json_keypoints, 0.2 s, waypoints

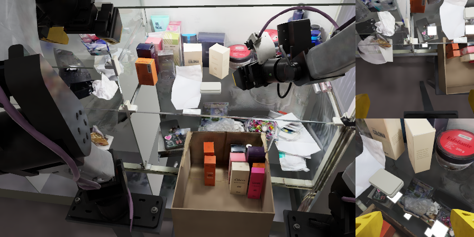R 388 -49 97, 65 53 -54, 62 -78 -2, 64. L 197 278 305, 47 1 -88, 2 -100 0, 94. Camera -243 5 552, 68 18 -71, 16 -98 -8
{"right": {"points": [309.8, -112.8, 161.6, 361.9, -16.1, 97.4, 414.5, -82.2, 96.1]}, "left": {"points": [140.5, 276.7, 410.8, 197.6, 220.9, 304.5, 195.5, 335.3, 304.9]}}

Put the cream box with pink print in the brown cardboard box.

{"right": {"points": [343.0, -109.8, 168.8, 393.9, -10.9, 106.8, 448.7, -76.7, 105.9]}, "left": {"points": [140.5, 276.6, 410.8, 197.6, 220.8, 304.6, 195.5, 335.2, 305.0]}}
